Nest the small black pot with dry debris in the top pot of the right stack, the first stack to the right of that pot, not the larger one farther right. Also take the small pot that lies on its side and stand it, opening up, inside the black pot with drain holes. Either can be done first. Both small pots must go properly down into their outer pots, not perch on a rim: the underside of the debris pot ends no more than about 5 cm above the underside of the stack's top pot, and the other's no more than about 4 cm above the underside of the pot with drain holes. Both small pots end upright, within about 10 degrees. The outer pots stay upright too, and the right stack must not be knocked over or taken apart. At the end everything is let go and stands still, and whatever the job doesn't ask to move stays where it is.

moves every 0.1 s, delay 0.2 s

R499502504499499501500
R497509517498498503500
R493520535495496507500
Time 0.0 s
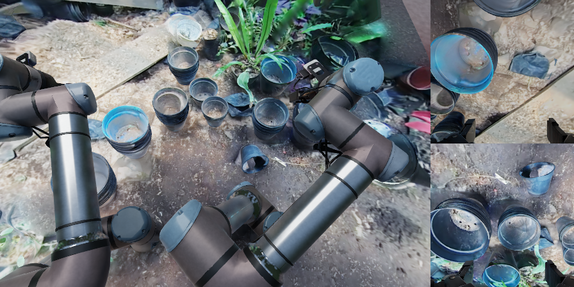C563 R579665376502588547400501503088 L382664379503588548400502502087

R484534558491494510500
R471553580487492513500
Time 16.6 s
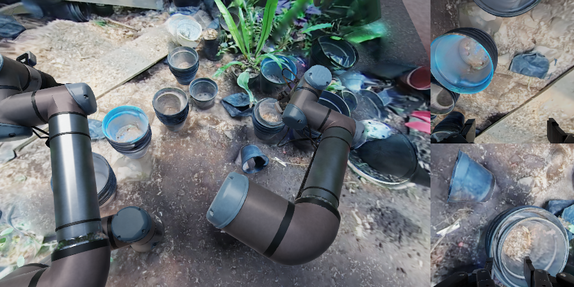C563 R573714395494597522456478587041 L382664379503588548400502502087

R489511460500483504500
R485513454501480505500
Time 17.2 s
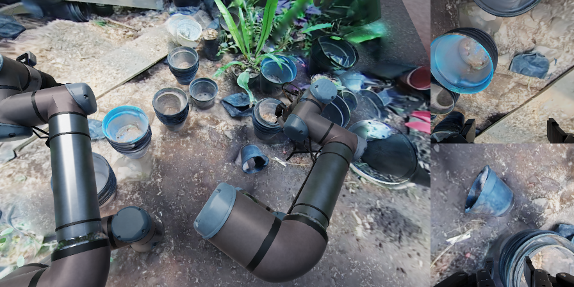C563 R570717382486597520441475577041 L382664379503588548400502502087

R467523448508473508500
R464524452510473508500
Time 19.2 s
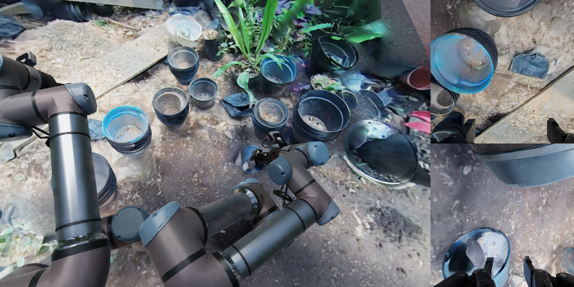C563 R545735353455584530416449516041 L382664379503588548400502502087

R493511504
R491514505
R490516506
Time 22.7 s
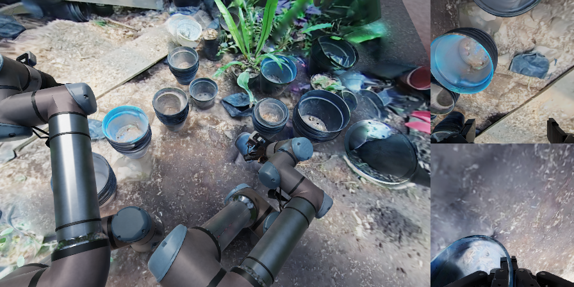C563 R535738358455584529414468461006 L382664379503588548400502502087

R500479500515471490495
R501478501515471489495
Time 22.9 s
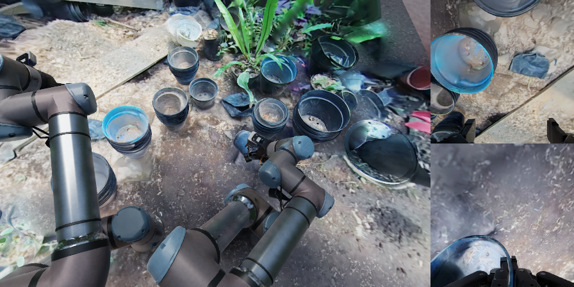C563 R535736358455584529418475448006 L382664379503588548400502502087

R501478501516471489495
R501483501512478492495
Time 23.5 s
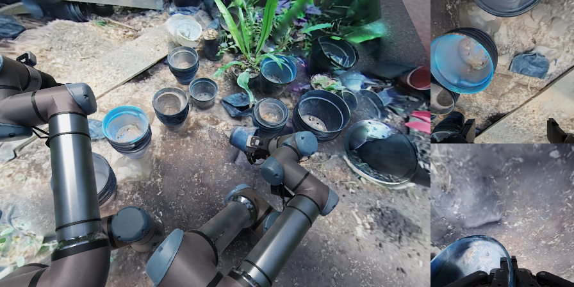C563 R535729358455584529437494422006 L382664379503588548400502502087

hold
hold
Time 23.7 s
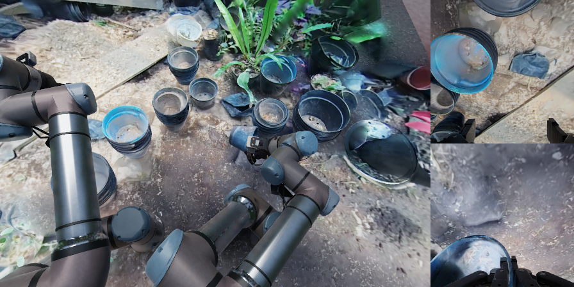C563 R535729358455584529439495421006 L382664379503588548400502502087

hold
R501499502501498499495
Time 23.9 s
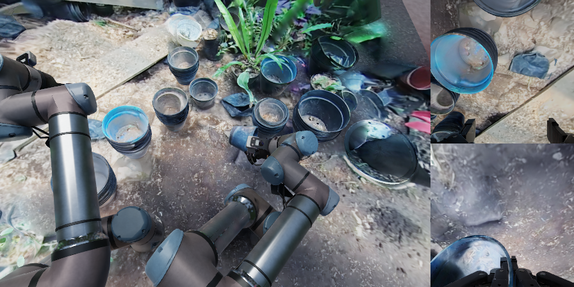C563 R535728358455585529439495421006 L382664379503588548400502502087

R503498505503494496495
R506495510506488491495
R511492517509480486495
R514488526513472480495
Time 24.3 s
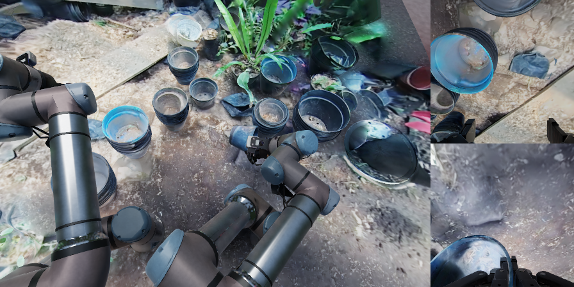C563 R536728359456585529440497420006 L382664379503588548400502502087

R516484536516464474495
R516480548520457469495
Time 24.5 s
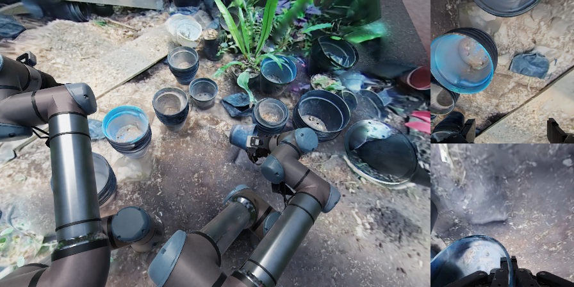C563 R537727360458586529446503416006 L382664379503588548400502502087

R514476560523452465495
R509471572525448461495
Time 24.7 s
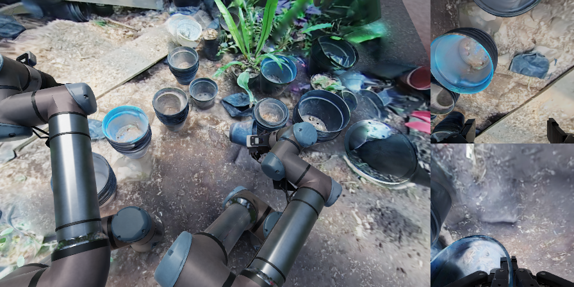C563 R539726364463588529459513410006 L382664379503588548400502502087

R501467582528445459495
R490463591529444458495
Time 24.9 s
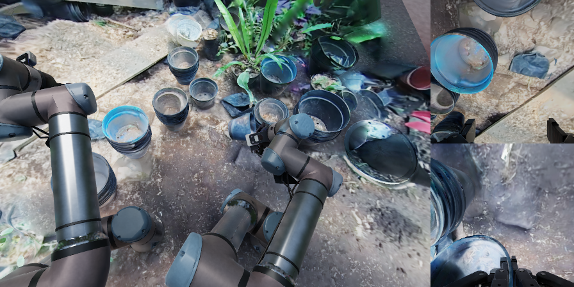C563 R541723371470590531481526405006 L382664379503588548400502502087

R478460596531444457495
R465458598531446457495
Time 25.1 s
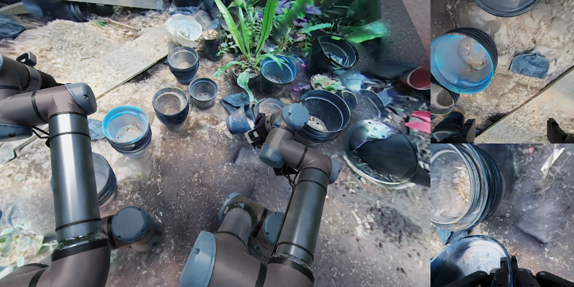C563 R541719380477591536508538408006 L382664379503588548400502502087

R452457596532448458495
R442457591531452460495
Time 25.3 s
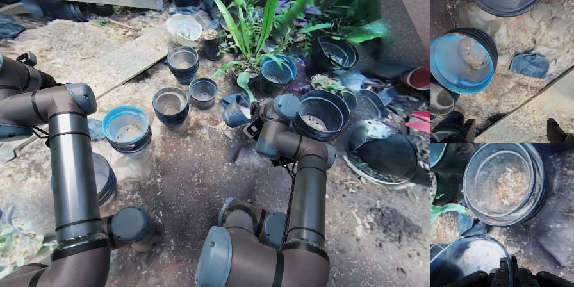C563 R539714392484589543536546419006 L382664379503588548400502502087

R434459582530456463495
R430462572529461466495
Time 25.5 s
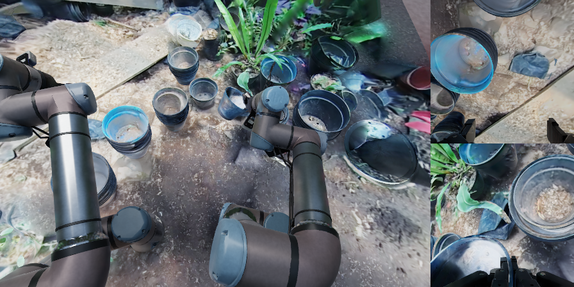C563 R534709403489585552561547436006 L382664379503588548400502502087

R431466560526466470495
R435471548523472475495
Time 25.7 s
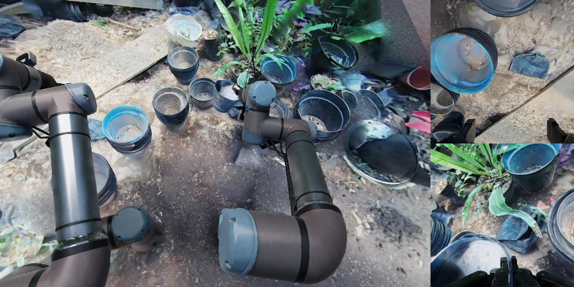C563 R527704414491579561578543456006 L382664379503588548400502502087

R445476536519478480495
R458483525514484486495
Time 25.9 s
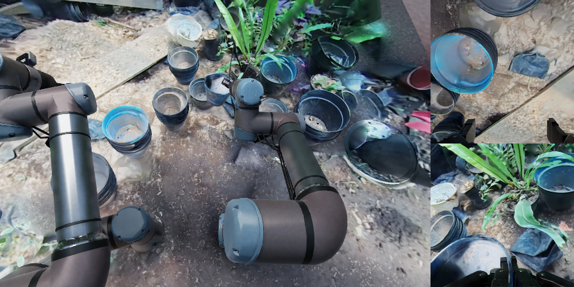C563 R518700421491573568589537473006 L382664379503588548400502502087

R473489515509490491494
R484494508505494495495
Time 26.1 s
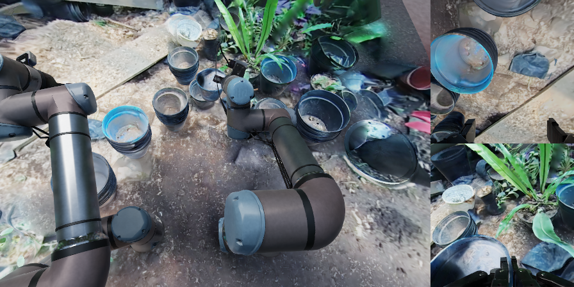C563 R511697426490567573594530485006 L382664379503588548400502502087

R492498504502497497495
R496499502
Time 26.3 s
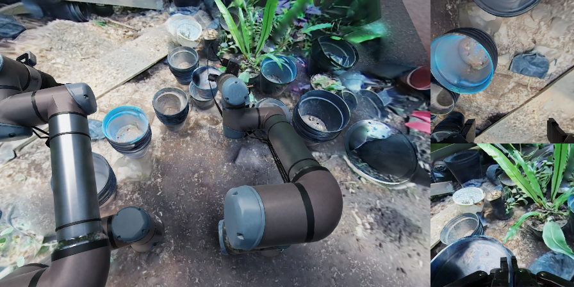C563 R507695428489564576596527491006 L382664379503588548400502502087

R498500501
hold
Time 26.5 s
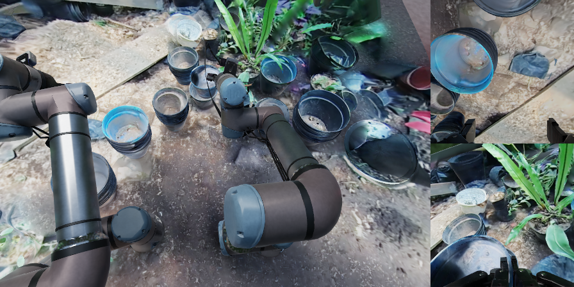C563 R506695429489564576596525493006 L382664379503588548400502502087

hold
hold
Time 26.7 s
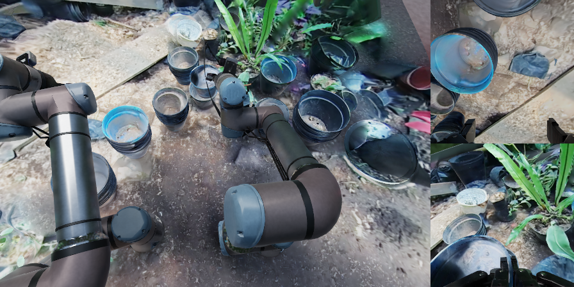C563 R506695429489564576597525493006 L382664379503588548400502502087

hold
R500505506500502500494
R499516522500506499494
R497532543499512499495
R494549561500518498495
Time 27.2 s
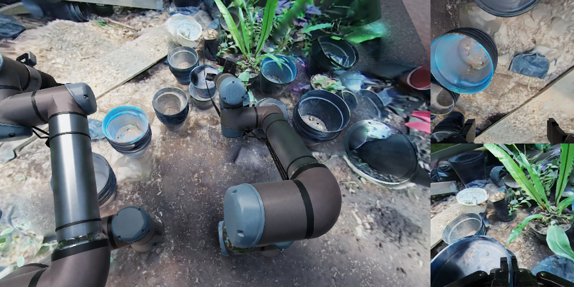C563 R506695429489564576597525493006 L382664379503588548400502502087

R490563570500521497495
R487568568501522497494
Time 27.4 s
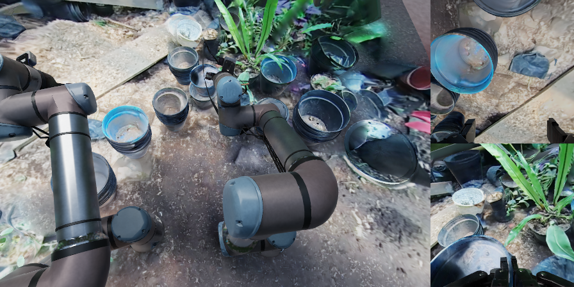C563 R505698434493564576596524489006 L382664379503588548400502502087

R488559555501518497495
R490543537501513498494
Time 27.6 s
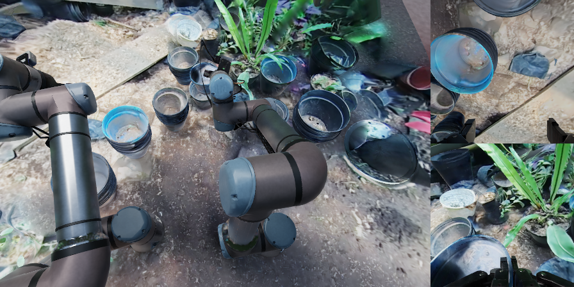C563 R504705442500564577595523481006 L382664379503588548400502502087

R494526521501508499495
R497514511501504500494
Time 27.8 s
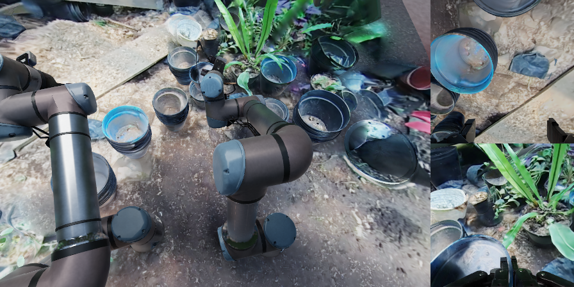C563 R503713450507564576594522473006 L382664379503588548400502502087

R499506505
R499503502
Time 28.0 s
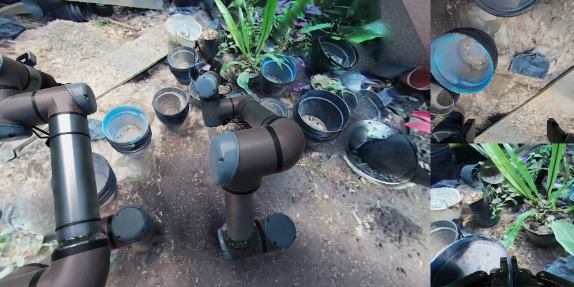C563 R502717453511564576593521469006 L382664379503588548400502502087

R500501501
hold
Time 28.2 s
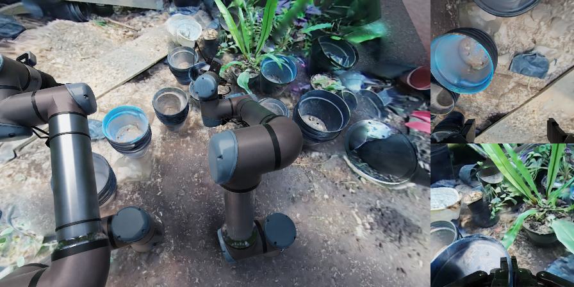C563 R501718453512564576593521468006 L382664379503588548400502502087

hold
hold
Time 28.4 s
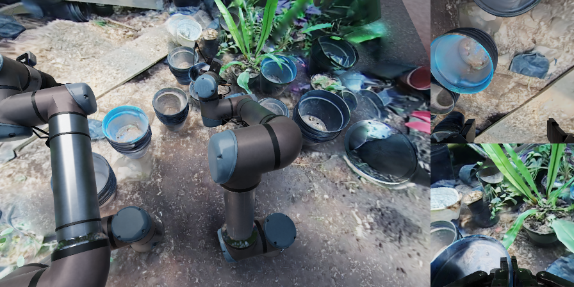C563 R501718453512563576592521468006 L382664379503588548400502502087

R500515503
R502548507
R504581508
R505590506
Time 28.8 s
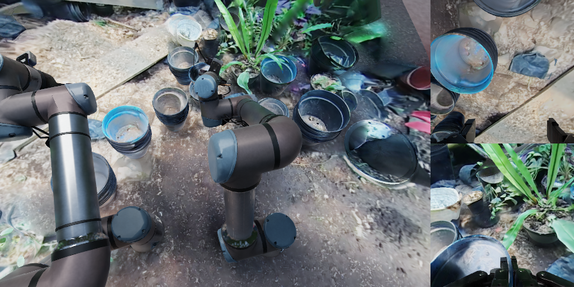C563 R501719454511563577592521468006 L382664379503588548400502502087

R505572503
R503548501
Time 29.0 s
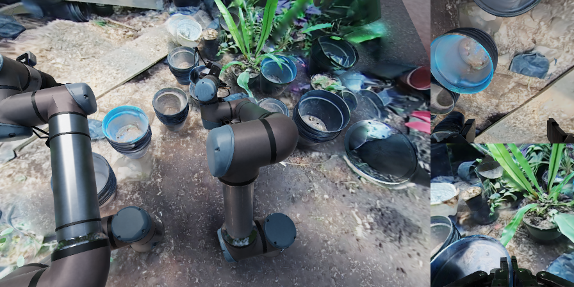C563 R501727455511563577592522468006 L382664379503588548400502502087

R502527499
R502514499
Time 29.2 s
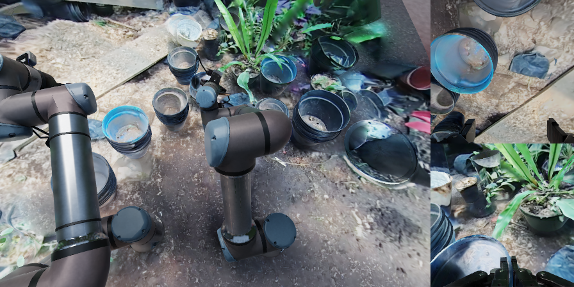C563 R502737456511563577592522468006 L382664379503588548400502502087

R501507499
R501503500
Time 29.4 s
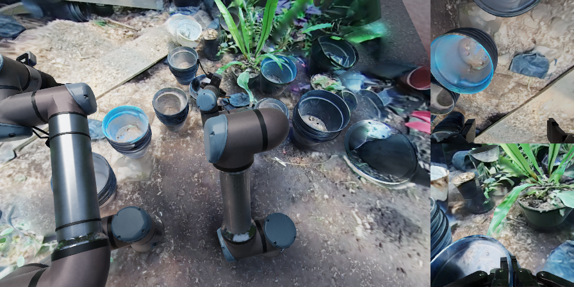C563 R502741456511563577592522468006 L382664379503588548400502502087

R501502500
hold
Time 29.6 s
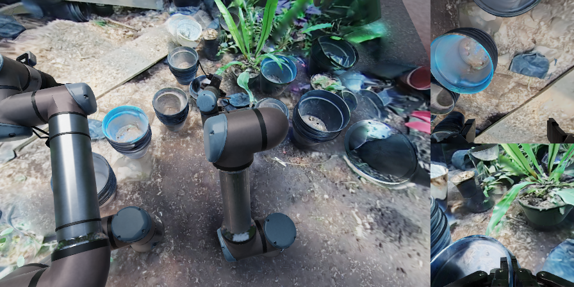C563 R502742455511563577592522468006 L382664379503588548400502502087

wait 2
R501500500500499500514
R501500500500499500511
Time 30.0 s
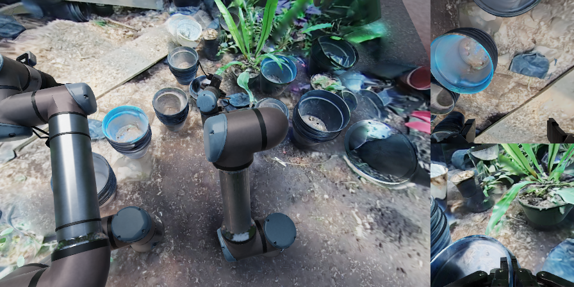C563 R502742455511563577592522468006 L382664379503588548400502502087

R501498499500499500513
R500497499500499500513
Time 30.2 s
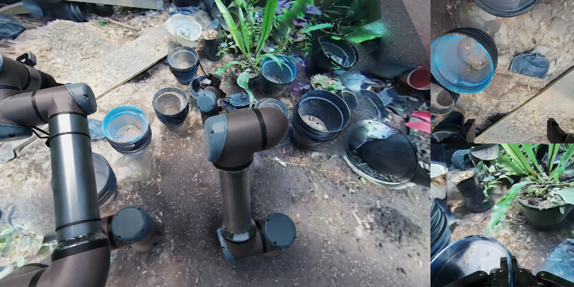C563 R502742455511563577592522469006 L382664379503588548400502502087

R500490498500500500508
R500484497500500500505
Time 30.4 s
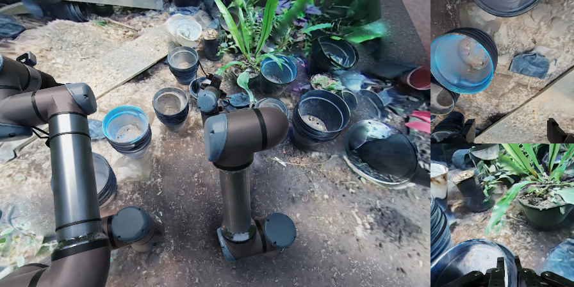C563 R502742455511563577593522469016 L382664379503588548400502502087

R500481495
R499478495500500500540
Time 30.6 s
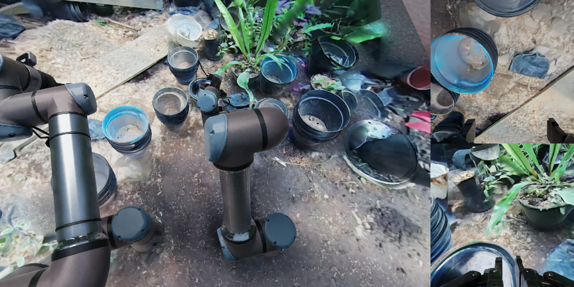C563 R502742455511563577593522469019 L382664379503588548400502502087

R499476496500500500540
R499475497500500500540
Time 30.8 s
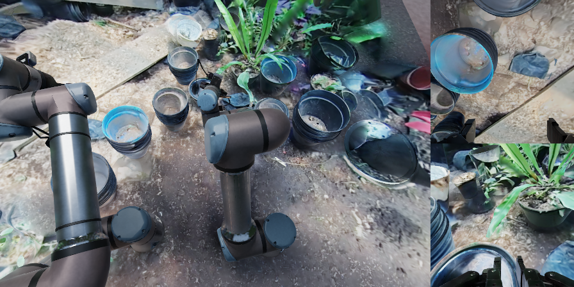C563 R502739455511563577593522469022 L382664379503588548400502502087

R499474497500500500540
R499474498500500500540
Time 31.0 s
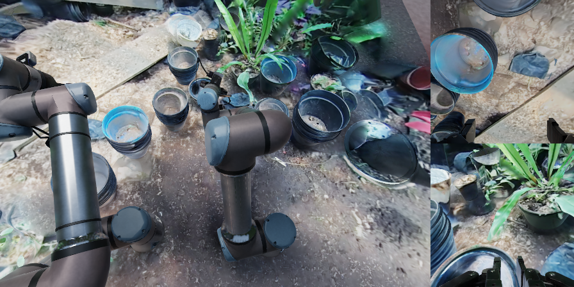C563 R502737454511563577593522469029 L382664379503588548400502502087

R499473498500500500538
R499473498500500500525
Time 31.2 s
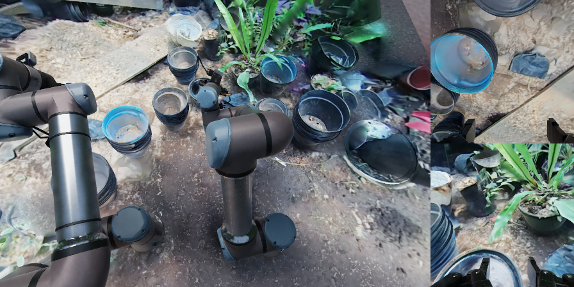C563 R502734454511563576593521469056 L382664379503588548400502502087

R499473498500500500526
R499479498501500500515
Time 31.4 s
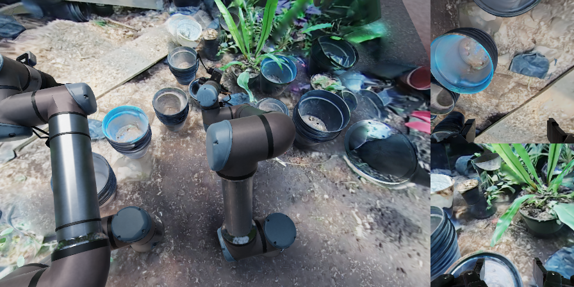C563 R502731454511564576593521469068 L382664379503588548400502502087

R499485499
R499491499
